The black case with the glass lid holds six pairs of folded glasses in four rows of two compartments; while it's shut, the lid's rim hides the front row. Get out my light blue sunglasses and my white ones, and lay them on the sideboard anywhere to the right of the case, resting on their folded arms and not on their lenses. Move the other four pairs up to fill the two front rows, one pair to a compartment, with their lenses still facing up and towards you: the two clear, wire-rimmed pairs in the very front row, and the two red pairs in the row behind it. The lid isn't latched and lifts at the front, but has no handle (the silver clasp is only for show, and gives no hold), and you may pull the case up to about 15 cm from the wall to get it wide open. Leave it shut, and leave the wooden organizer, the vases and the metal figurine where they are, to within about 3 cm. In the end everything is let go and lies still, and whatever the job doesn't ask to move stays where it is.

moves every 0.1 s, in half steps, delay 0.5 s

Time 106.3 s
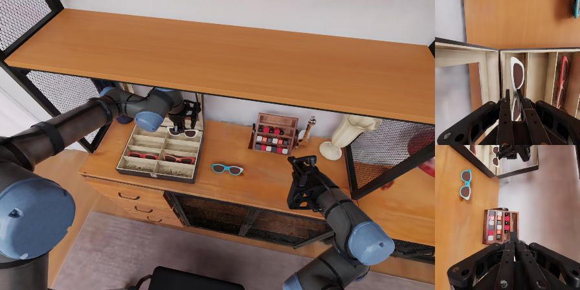C557 R560645330478544587507412546000 L462689390502599513485513402015

L615502394494500499490
L702502294486500501490
L655502336488500500490
L652500308486500503490
L638500298486500503490
L620500322488500502490
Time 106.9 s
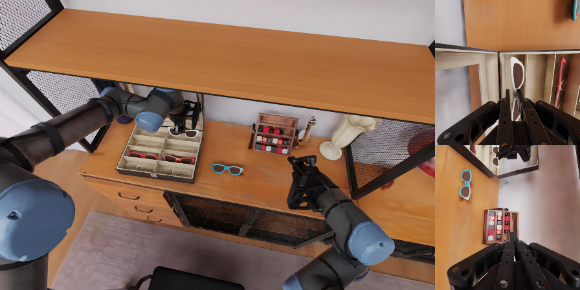C557 R560645330478544587507412546000 L474688378502599511486511402015

L561498397494500503490
L520500464
L515500473
hold
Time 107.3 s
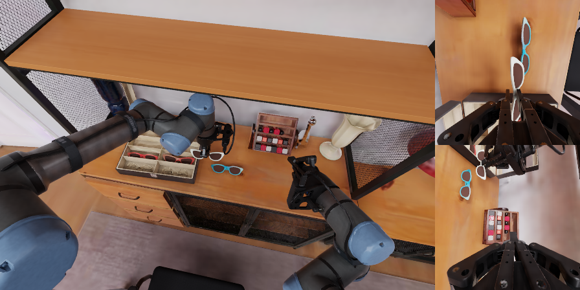C557 R560645330478544587507412546000 L501689345501600502485502401014

hold
hold
hold
L500508502
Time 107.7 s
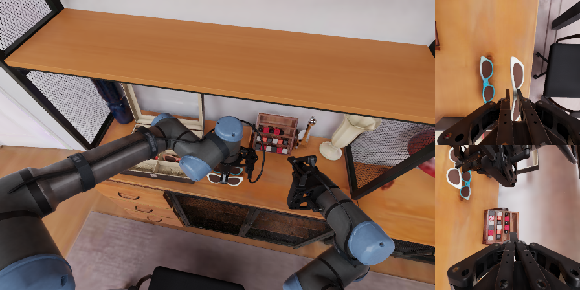C557 R560645330478544587507412546000 L508688332499600500485500401014

L500514500
L500524500
L500530498
L500524500
L500522498
L500524498
L500526498
L500524498
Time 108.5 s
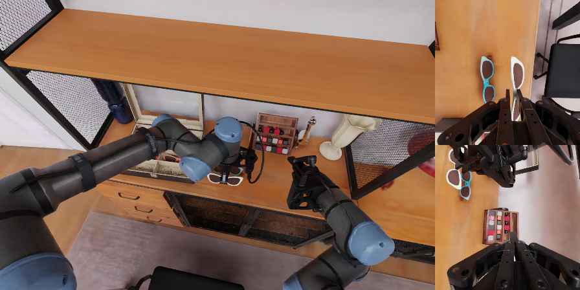C557 R560645330478544587507412546000 L508691333500600500485500401014

L500522498
L500522498
L500518498
L500518498
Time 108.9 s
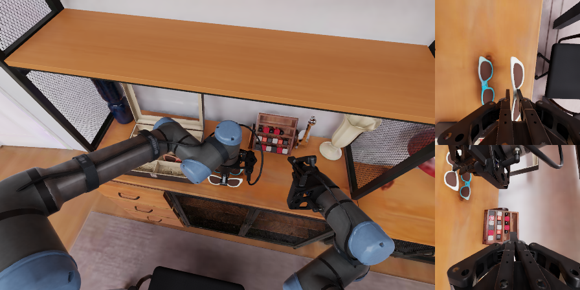C557 R560645330478544587507412546000 L508695333500600500485500401014

L500516498
L500516498
L500514498
L500516498
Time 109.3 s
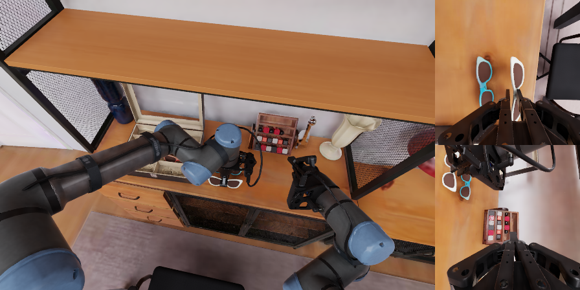C557 R560645330478544587507412546000 L508697333500600500485500401014

L500514498
L500512498
L500510498
L500510498
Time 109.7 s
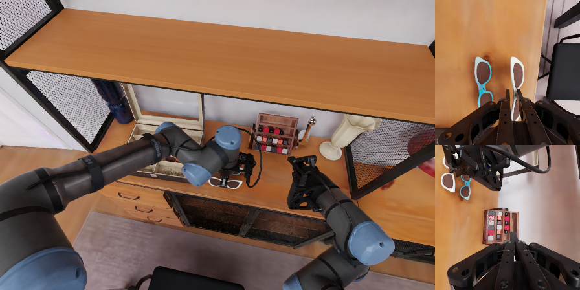C557 R560645330478544587507412546000 L508699333500600500485500401014

L498512498
L500512498
L500512498
L500510498
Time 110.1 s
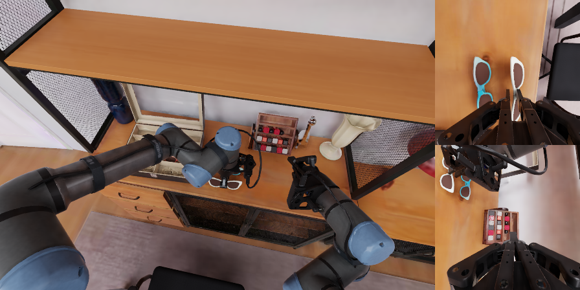C557 R560645330478544587507412546000 L509701333500600500485500401014

L500508498
L500510498
L500510498
L500512498
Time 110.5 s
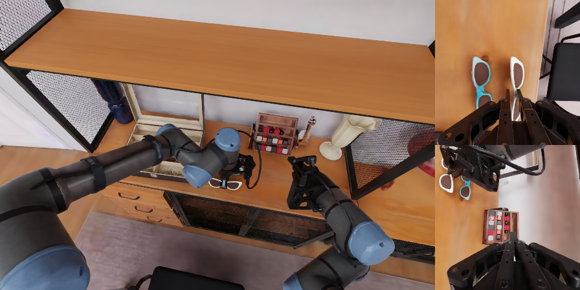C557 R560645330478544587507412546000 L508702333500600500485500401014

L500510498
L500510498
L500506498
L500506498
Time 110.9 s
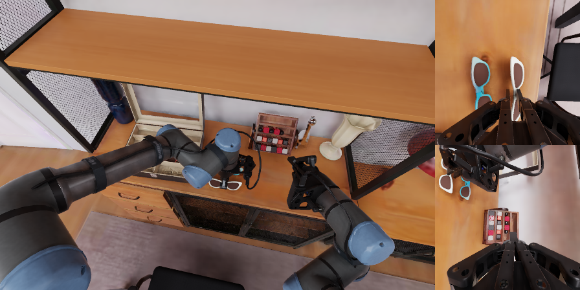C557 R560645330478544587507412546000 L508703333500600500485500401014

L500504498
L500504498
L500504498
L500504498
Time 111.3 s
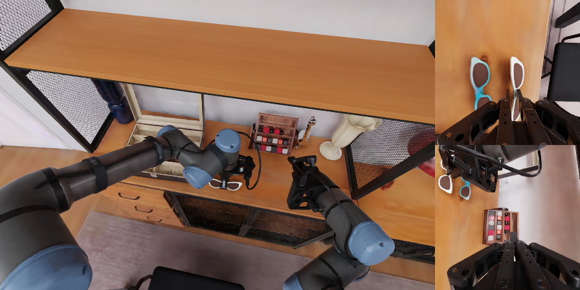C557 R560645330478544587507412546000 L508704333499600500485500401014

L500504498
L500504498
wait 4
L500500500500500498514
L500500500500500498511
L498498500500500500511
L498494502
L498494502
L502494502
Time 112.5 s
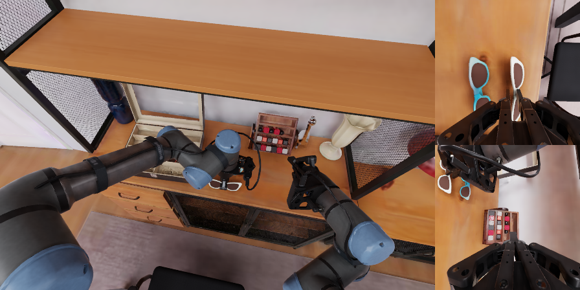C557 R560645330478544587507412546000 L508704332500600500485500401018

L502482502
L500472502
L500472502
L500472502
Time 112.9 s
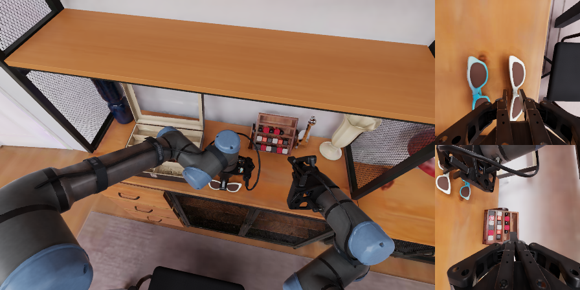C557 R560645330478544587507412546000 L508705332499600500485499401025

L500468502
L500472502
L500470502
L500470502
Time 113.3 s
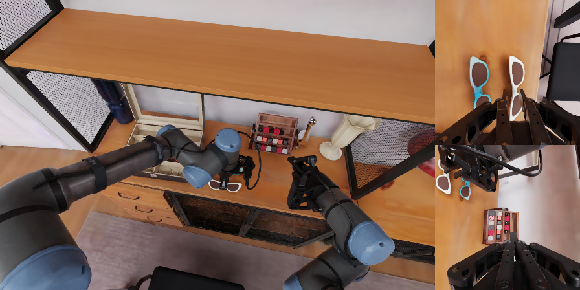C557 R560645330478544587507412546000 L508702332499600499485499401025

L500470502
L500484502
L500494502
L500494502
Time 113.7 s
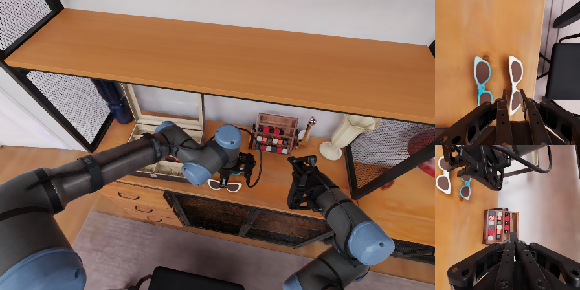C557 R560645330478544587507412546000 L508698332499600499485499401025

L500494502
L500496502
L500496502
L500496500
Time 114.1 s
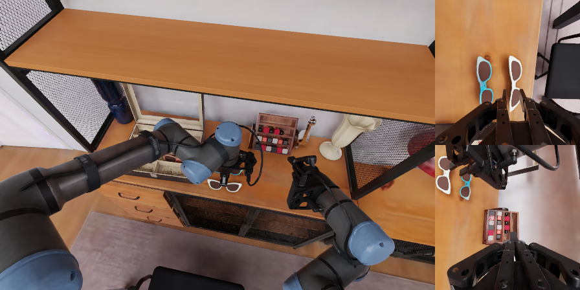C557 R560645330478544587507412546000 L508695333499600500485500401025

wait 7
L497500507500500498500
L492498524501498494500
L482496548504498487500
L471492574507498481500
L457486597510498476500
L444480616513498473500
L428474631519498470500
L412466640523498467500
L393456648528498464500
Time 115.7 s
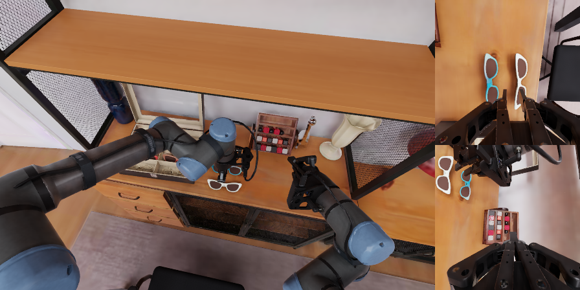C557 R560645330478544587507412546000 L506694340506600502486503401025

L376446647532500466500
L359438641539500469500
L345430630544500474500
L332422616547500477500
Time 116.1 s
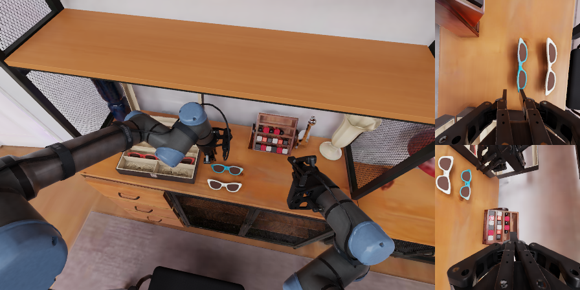C557 R560645330478544587507412546000 L494689362524596513490516402025

L325418599550502483500
L321416579553502488500
L324416558553500492500
L328418539552500497500
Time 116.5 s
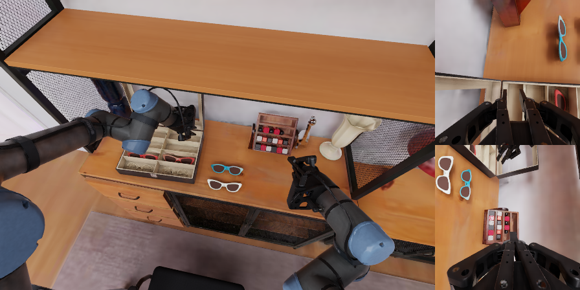C557 R560645330478544587507412546000 L465677391544582537496543410025

L339422521549500501500
L353428506546500506500
L371434495540498507500
L392444489534498508500
